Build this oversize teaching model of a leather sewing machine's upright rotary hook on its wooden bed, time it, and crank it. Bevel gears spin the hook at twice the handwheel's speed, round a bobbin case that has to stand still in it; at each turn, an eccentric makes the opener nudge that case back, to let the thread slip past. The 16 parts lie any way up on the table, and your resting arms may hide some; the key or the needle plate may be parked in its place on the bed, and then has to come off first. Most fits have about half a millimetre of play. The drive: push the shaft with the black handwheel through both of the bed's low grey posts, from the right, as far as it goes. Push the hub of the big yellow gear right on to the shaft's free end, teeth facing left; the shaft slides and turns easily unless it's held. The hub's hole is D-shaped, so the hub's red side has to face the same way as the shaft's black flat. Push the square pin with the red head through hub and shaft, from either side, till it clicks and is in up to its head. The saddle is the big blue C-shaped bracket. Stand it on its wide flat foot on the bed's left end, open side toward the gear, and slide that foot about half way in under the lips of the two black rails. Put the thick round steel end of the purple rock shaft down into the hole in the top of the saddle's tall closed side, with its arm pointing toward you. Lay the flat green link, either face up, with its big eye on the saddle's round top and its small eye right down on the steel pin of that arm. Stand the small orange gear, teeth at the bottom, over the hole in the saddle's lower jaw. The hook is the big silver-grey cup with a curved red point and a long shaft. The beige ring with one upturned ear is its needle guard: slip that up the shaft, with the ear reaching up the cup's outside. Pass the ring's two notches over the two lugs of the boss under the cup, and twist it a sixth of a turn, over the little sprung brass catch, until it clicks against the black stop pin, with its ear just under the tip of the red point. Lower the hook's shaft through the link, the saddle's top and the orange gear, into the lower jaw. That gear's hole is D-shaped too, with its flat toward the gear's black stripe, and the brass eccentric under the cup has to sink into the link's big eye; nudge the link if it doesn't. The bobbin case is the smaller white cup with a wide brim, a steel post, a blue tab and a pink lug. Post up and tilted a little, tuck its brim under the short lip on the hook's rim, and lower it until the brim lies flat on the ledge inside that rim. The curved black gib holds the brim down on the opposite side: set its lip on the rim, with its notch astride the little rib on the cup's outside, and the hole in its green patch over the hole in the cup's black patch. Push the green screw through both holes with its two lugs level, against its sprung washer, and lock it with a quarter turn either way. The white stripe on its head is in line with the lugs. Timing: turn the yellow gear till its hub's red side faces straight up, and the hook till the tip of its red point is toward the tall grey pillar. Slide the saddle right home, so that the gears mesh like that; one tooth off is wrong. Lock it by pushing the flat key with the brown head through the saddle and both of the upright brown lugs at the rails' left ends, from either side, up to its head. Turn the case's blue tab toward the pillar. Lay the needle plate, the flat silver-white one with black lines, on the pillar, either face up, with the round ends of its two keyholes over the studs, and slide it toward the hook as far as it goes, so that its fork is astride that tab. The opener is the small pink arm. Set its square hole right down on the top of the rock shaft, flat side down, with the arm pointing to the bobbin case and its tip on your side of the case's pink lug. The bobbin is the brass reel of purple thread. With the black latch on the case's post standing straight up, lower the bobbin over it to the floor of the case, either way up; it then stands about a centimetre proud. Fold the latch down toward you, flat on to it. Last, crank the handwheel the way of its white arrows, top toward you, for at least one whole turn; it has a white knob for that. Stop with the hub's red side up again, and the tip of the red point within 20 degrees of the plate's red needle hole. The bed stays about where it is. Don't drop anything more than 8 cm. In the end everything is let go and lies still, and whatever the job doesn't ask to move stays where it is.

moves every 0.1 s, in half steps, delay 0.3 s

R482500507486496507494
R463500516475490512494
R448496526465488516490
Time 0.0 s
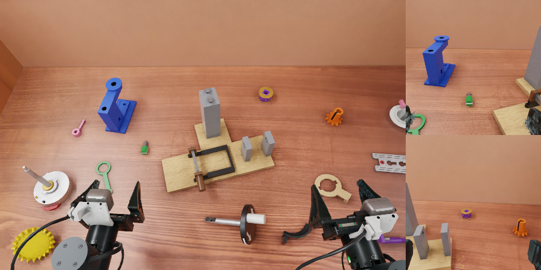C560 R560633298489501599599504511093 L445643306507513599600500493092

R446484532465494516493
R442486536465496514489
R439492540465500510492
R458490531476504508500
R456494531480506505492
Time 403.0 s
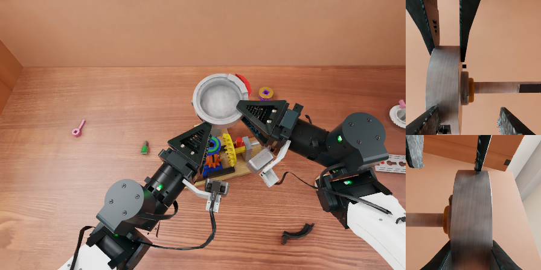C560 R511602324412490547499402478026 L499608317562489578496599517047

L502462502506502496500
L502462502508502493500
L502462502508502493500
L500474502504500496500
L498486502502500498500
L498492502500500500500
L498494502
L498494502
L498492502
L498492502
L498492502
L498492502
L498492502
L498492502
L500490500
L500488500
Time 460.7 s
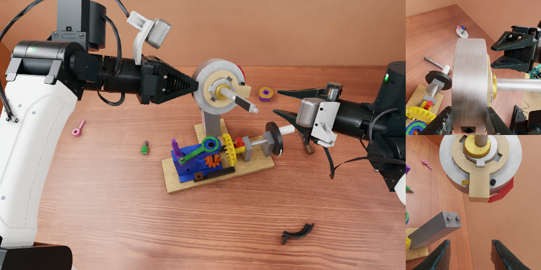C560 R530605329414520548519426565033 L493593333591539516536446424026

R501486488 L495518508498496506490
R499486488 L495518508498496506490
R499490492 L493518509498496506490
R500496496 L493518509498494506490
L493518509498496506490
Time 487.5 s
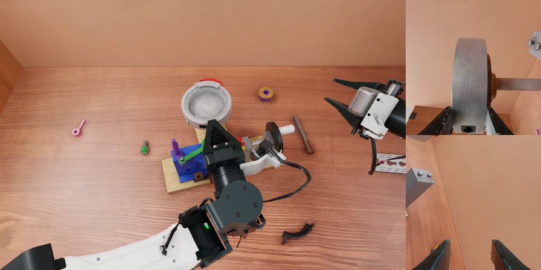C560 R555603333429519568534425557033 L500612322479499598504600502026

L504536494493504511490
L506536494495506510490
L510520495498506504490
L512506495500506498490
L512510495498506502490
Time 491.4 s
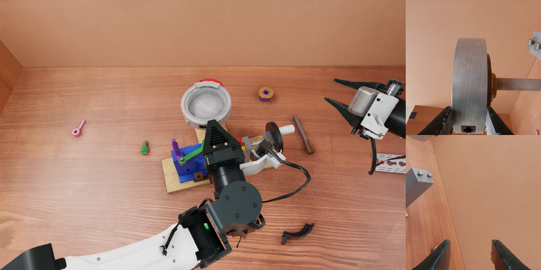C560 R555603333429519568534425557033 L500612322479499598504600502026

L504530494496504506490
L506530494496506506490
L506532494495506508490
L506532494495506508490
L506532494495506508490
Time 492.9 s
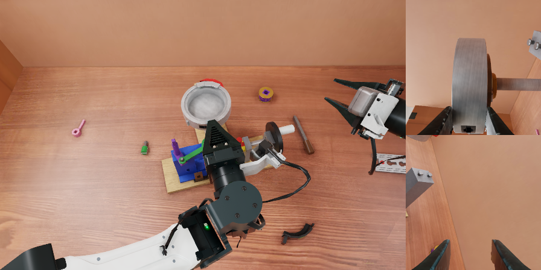C560 R555603333429519568534425557033 L500612322479499598504600502026

L512512497498506502490
L512512495498506502490
L512512495498506502490
L512512495
L510512497
L510512497
L510512495
L508514495
L508516495
L508518495498504504490
L506522496496504504490
L506524494496504506490
L506526494496504506490
L504528494496504506490
L504530494496504506490
L504530494496504506490
L504530494496504506490
L504530494496504506490
L504530494496504506490
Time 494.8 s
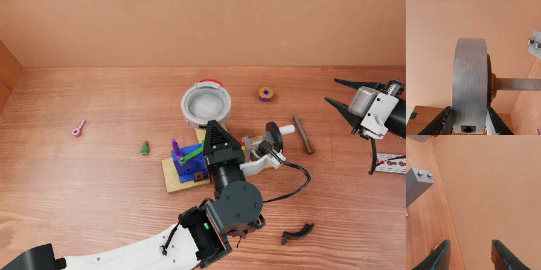C560 R555603333429519568534425557033 L500612322479499598503600502026

L504530494495504508490
L506532494495506508490
L504530494496506506490
L504528494496504504490
L504528494496504506490
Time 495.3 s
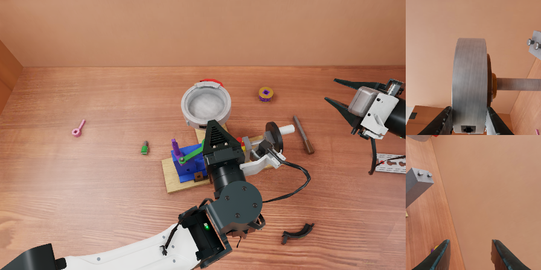C560 R555603333429519568534425557033 L500612322479499598503600501026

L504528494496504506490
L504528494496504506490
L504528494496504506490
L504528494496504506490
L504526494496504506490
L506518496
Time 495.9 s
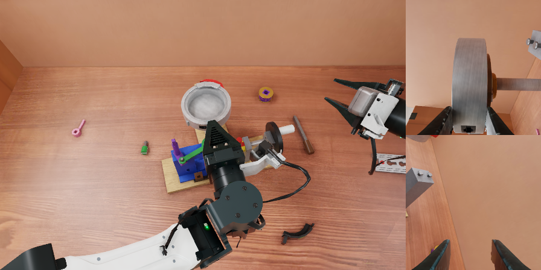C560 R555603333429519568534425557033 L500613322479499598503600501026

L506508498
L504504498
L504504498
L504504498
L504504498
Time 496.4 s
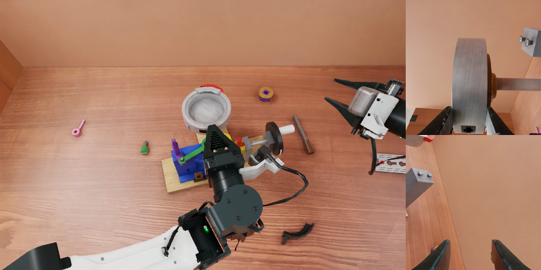C560 R555603333429519568534425557033 L500616321480500598500600500026

L504504500
L504504500
hold
hold
hold
L504502498500504500490
L504500498
L504500498
L502496498
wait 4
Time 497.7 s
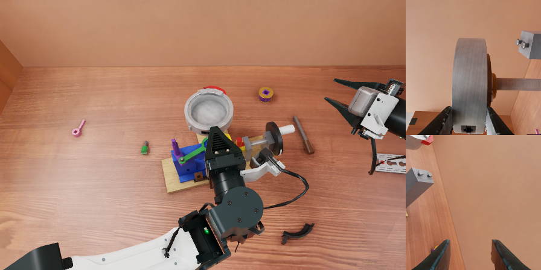C560 R555603333429519568534425557033 L501616321482500598500600499026

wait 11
L498504500
L498510500
L500516500500502500490
L500524500
L502526502
L504528502
L506528504
L506530504496500506490
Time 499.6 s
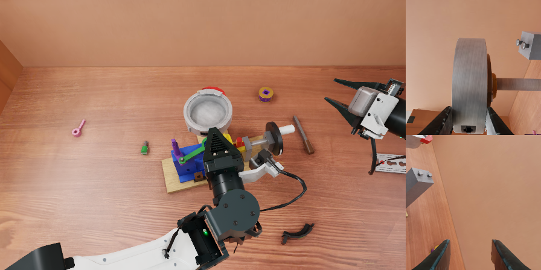C560 R555603333429519568534425557033 L500617321482499598503600501026

L506528504496500504490
L504528504
L504530502
L504534502496500506490
L504530502496500506490
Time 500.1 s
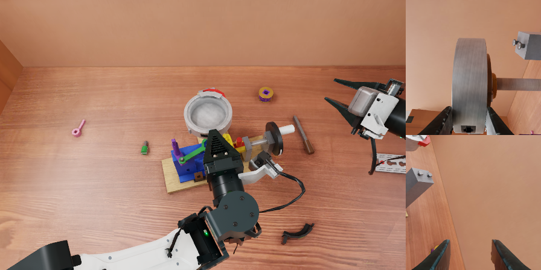C560 R555603333429519568534425557033 L500618321482500598503600501026

L504524502496500506490
L504520502
L502518502
L502518502
L502518502
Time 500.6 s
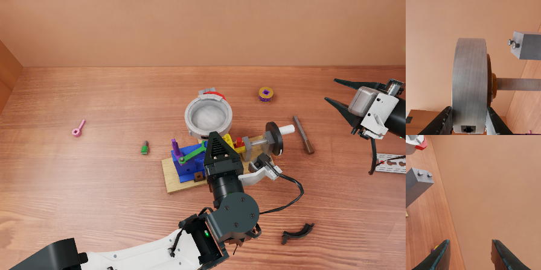C560 R555603333429519568534425557033 L501620321482500598502600500026

L502518502
L502518504
L502516502
L502514502
L502514502
L502514502
L502514502
L502514502
L504512502
L504512502
L502508502
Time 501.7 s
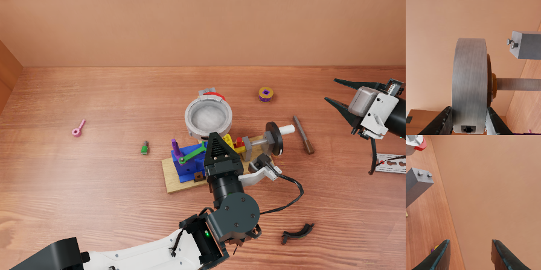C560 R555603333429519568534425556033 L501621321482500598502600500026

hold
L498494500
L498494500
L498494500
L498494500
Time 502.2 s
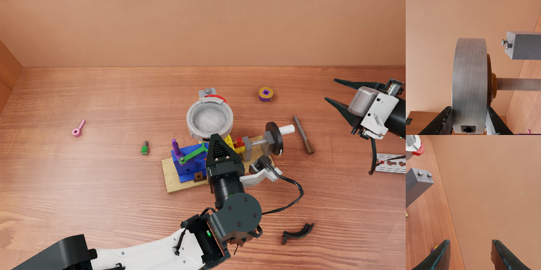C560 R555603333429519568534425556033 L501623321482501598500600499026

L498494500
L498494500
L498494500
L498500500
L498504500
L496510500
L494516502
L496514502
L498518502
L500520502502500502490
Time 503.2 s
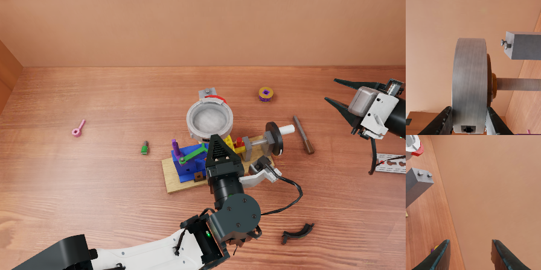C560 R555603333429519568534425556033 L501624321483501599501600500026

L500518502
L502514504
L502508504
L500504502
hold
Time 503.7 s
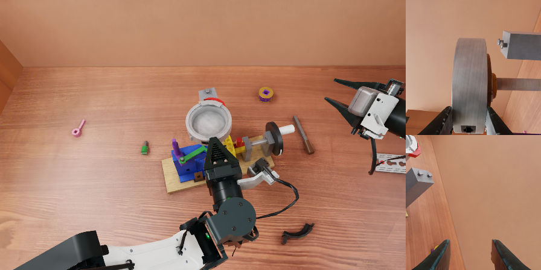C560 R555603333429519568534425556033 L501627321483500599502600500026

hold
L502502502
L502502502
hold
hold
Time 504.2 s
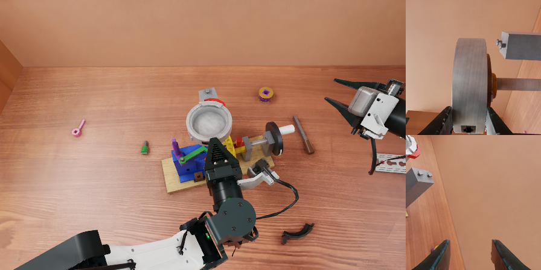C560 R555603333429519568534425556033 L501627321483500599502600501026

hold
L500500502500500502514
hold
hold
L500502500498500500490
L500502500498500500489
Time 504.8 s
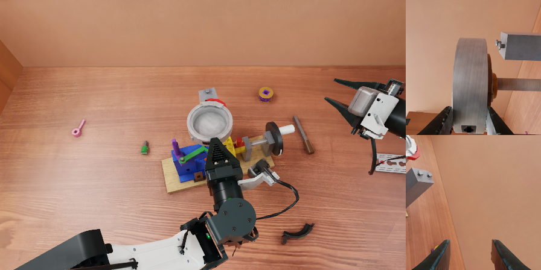C560 R555603333429519568534425556033 L501627321483500599501600501038

L500498500500500498494
L498494500
L498494500
L498494500
L498504500
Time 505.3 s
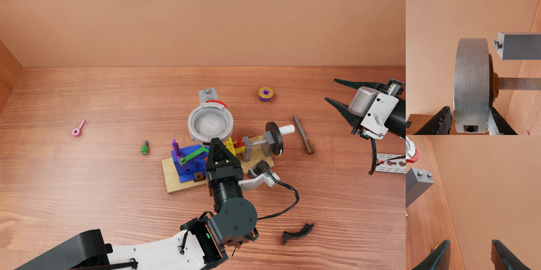C560 R555603333429519568534425556033 L501628321484500599498600499029

L498512500
L498522500
L498530500
L498534500
L498532500
L496528498
L498532498
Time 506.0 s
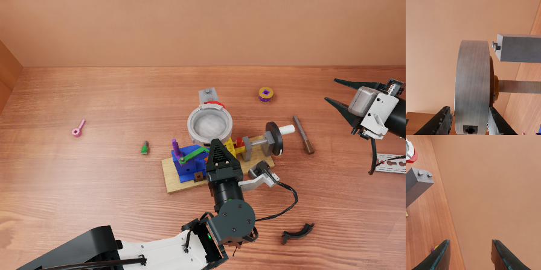C560 R555603333429519568534425556033 L501630321484499599501600501029

L498538496496500506500
L498542496495500508500
L498538496495500508500
L496530498495498508500
L496526498496498506500
